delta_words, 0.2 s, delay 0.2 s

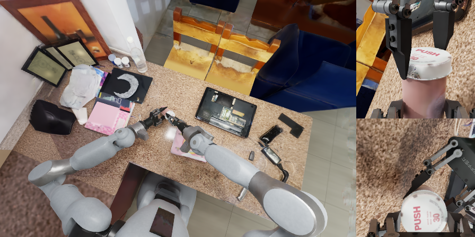R -48 824 220, -52 59 61, -69 -72 11, 55. L -72 860 259, 68 42 60, 10 76 -64, 48. Camera 916, 0 97 24, 100 0 0

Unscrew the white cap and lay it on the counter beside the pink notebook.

R right 16 up 19 near 20 tipaway 7 ccw 8 tipright 8 close 41 L right 1 up 1 tipaway 0 close 43
